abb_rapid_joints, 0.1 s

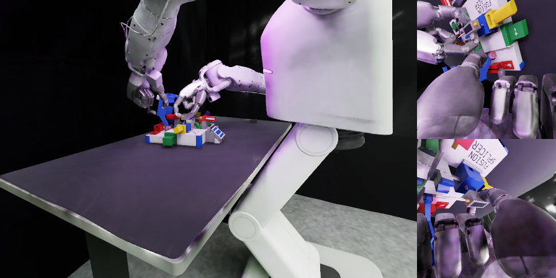R joints 44 -13 38 87 -127 32 -19, 450 97 110, -7 43 -90, -98 -20 -2, 16, tips -36 -83 196, -34 -105 195, -18 -75 99, 1 -78 90, 19 -87 80. L joints 106 -45 -31 80 -39 20 -25, 514 168 141, -28 -49 -83, 83 32 -47, 35, tips -46 74 198, -44 118 198, -17 75 101, 3 76 93, 21 82 84. Camera -30 775 243, 47 -85 -26, -88 -48 0
T_ROB_R: MoveAbsJ [43.8,-12.9,37.5,87.3,-126.8,31.8,-18.6], vmax, fine, tool0;
T_ROB_R: g_MoveTo 15.7;
T_ROB_R: Set_thumb [-35.9,-83.2,195.6];
T_ROB_R: Set_index [-33.5,-104.8,194.8];
T_ROB_R: Set_middle [-17.5,-74.6,98.9];
T_ROB_R: Set_ring [1.1,-78.3,90.5];
T_ROB_R: Set_little [19.4,-86.6,80.0];
T_ROB_L: MoveAbsJ [106.0,-44.8,-31.0,79.9,-39.2,19.6,-24.7], vmax, fine, tool0;
T_ROB_L: g_MoveTo 34.9;
T_ROB_L: Set_thumb [-46.1,74.1,197.8];
T_ROB_L: Set_index [-43.7,118.1,198.5];
T_ROB_L: Set_middle [-16.6,74.8,100.8];
T_ROB_L: Set_ring [2.7,75.8,92.7];
T_ROB_L: Set_little [20.6,82.5,84.2];

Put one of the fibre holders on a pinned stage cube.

T_ROB_R: MoveAbsJ [43.8,-12.8,37.4,86.8,-126.8,31.3,-18.3], vmax, fine, tool0;
T_ROB_R: g_MoveTo 0.0;
T_ROB_R: Set_thumb [-36.1,-82.7,195.8];
T_ROB_R: Set_index [-33.6,-104.8,194.9];
T_ROB_L: g_MoveTo 36.5;
T_ROB_L: Set_thumb [-46.0,74.9,197.5];
T_ROB_L: Set_index [-43.5,117.6,198.4];
T_ROB_L: Set_ring [2.8,75.7,92.8];
